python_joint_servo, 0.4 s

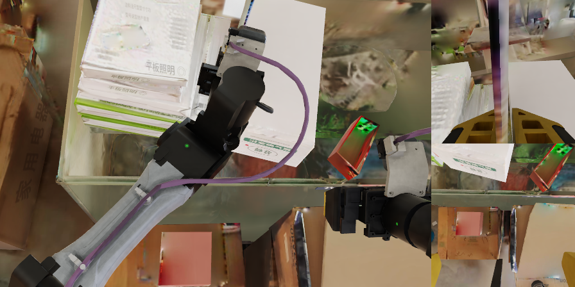R joints -13 78 98 -83 -7 -11, 280 -302 305, 46 2 -89, 1 -100 -2, 93. L joints -42 132 126 -9 -28 -4, 540 -125 293, 95 -23 -23, -25 -97 -5, 4. Camera 148 -8 856, 37 -12 -92, -5 -99 11
right.servo_j([-0.227, 1.363, 1.710, -1.450, -0.124, -0.201])
right.gripper.move(0.093)
left.servo_j([-0.733, 2.299, 2.193, -0.155, -0.483, -0.075])
left.gripper.move(0.004)

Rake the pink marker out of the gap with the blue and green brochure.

left.servo_j([-0.720, 2.386, 2.183, -0.115, -0.471, -0.127])
left.gripper.move(0.000)
